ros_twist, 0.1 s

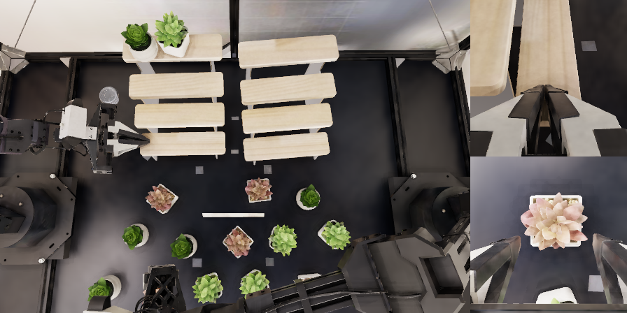R -158 153 92, -2 35 -94, 100 4 -1, 57. L 171 205 65, 2 -92 -38, -100 -2 -1, 0. Camera -4 -4 713, 21 0 -98, 0 -100 0

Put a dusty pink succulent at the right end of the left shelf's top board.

right_twist: {linear: {x: -0.003, y: 0.001, z: -0.066}, angular: {x: 0.00, y: 0.00, z: 0.00}}
right_gripper: {position: 0.058}
left_twist: {linear: {x: 0.001, y: 0.005, z: 0.002}, angular: {x: 0.00, y: 0.00, z: 0.00}}
left_gripper: {position: 0.000}
